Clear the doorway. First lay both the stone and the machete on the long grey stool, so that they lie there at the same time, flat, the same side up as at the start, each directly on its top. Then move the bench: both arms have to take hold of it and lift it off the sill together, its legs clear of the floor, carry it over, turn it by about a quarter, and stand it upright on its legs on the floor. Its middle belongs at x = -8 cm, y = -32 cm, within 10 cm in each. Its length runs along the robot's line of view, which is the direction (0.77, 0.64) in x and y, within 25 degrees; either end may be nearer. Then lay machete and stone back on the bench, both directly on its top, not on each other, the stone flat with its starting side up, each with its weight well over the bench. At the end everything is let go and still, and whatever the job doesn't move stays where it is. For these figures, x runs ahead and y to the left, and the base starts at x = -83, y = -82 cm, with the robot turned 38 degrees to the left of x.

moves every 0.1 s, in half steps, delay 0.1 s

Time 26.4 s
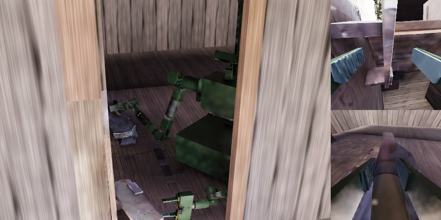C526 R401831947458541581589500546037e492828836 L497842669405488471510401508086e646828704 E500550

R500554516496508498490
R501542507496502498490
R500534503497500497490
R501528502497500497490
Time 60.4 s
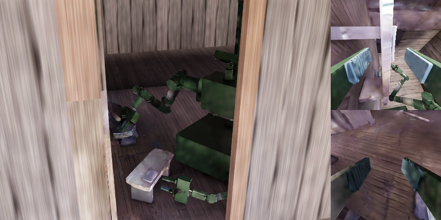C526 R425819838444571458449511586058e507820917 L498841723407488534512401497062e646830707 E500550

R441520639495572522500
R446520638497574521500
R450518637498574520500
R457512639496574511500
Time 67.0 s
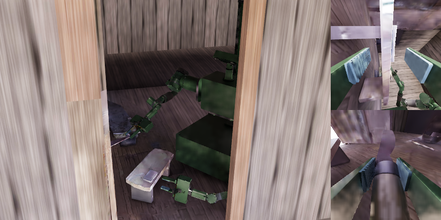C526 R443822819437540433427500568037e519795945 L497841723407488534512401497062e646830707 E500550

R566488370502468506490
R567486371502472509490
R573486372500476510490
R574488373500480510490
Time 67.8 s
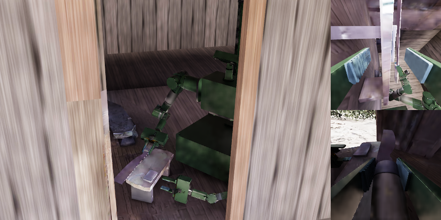C526 R474821768460539417408488538037e502827906 L498841723407488534512401497062e646830707 E500550

R512544477506498498490
R504538492503500497490
R500532500503502497490
R500528500
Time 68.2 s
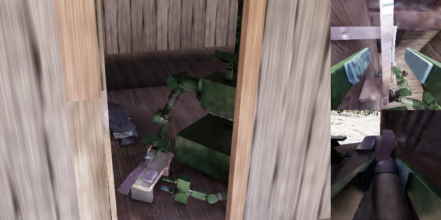C526 R476829763462542418408487536037e505830900 L498841723407488534512401497062e646830707 E500550

R500512497502500499521
R500504500502500499521
R500502500500500500516
hold
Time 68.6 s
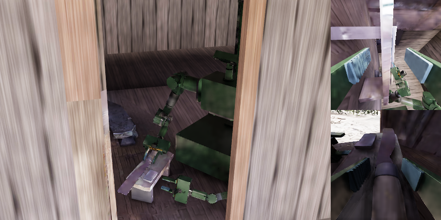C526 R476831763462543418408487536057e506830901 L498841723407488534512401497062e646830707 E500550

hold
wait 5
R501492504504500499500
R502482509507500496500
R508458516513500494500
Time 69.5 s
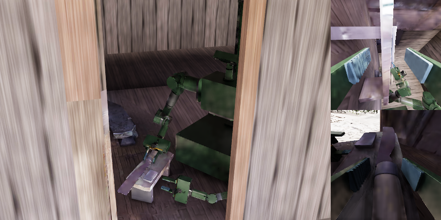C526 R477830764462545419408488536057e505831898 L498841723407488534512401497062e646830707 E500550

R513442525519500492500
R513430525521500491500
R512432524521500491500
R508448516513500494500
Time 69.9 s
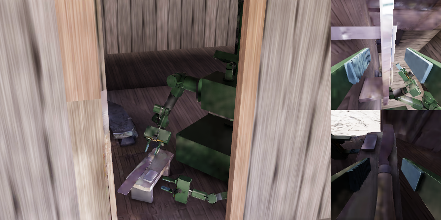C526 R479821769465557426407488535057e499833886 L498841723407488534512401497062e646830707 E500550

R505464509507500496500
R501486504
R500494497
hold
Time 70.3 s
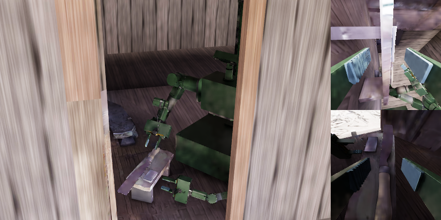C526 R480812771467563430407489534057e493834868 L498841723407488534512401497062e646830707 E500550

hold
hold
hold
hold
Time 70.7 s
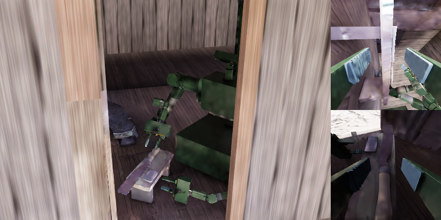C526 R480812771467563430407489534057e493834868 L498841723407488534512401497062e646830707 E500550

hold
hold
hold
hold
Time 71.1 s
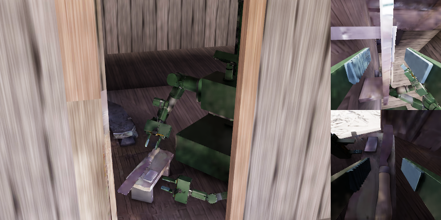C526 R480812771467563430407489534057e493834868 L498841723407488534512401497062e646830707 E500550

hold
hold
hold
hold
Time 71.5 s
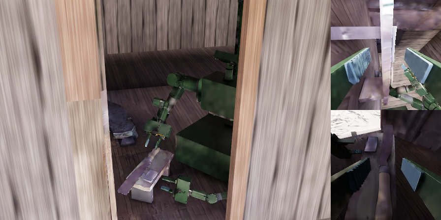C526 R480812771467563430407489534057e493834868 L498841723407488534512401497062e646830707 E500550

done
